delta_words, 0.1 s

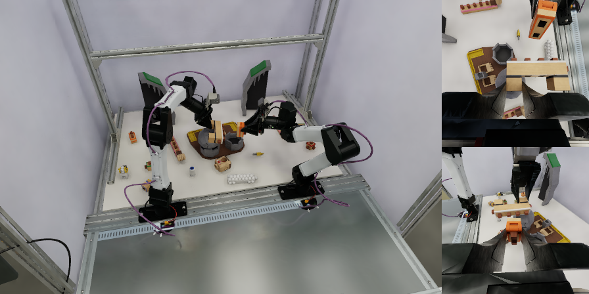R 97 779 954, -99 -2 10, 10 0 99, 31. L -50 801 1004, 77 63 2, 5 -2 -100, 31. Camera 999, 0 69 73, 100 0 0

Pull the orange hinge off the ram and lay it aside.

R right 7 down 7 near 3 tipnear 2 ccw 1 tipright 1 close 31 L right 9 up 8 near 8 cw 3 tipright 4 close 31
